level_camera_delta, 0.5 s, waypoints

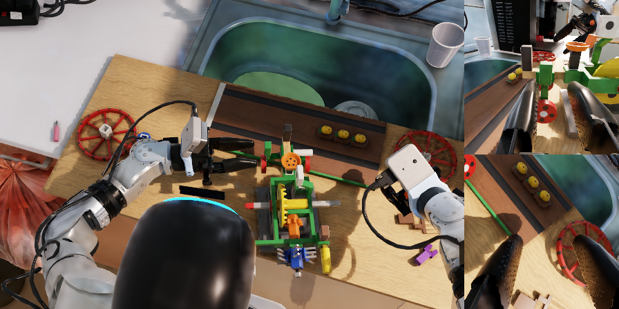R 273 759 376, -21 61 76, 80 -34 49, 50. L 27 758 411, 100 -5 4, 4 -4 -100, 28. Camera 860, 0 88 47, 100 0 0

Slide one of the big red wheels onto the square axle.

R525519531451560527501 L500500500500500500501
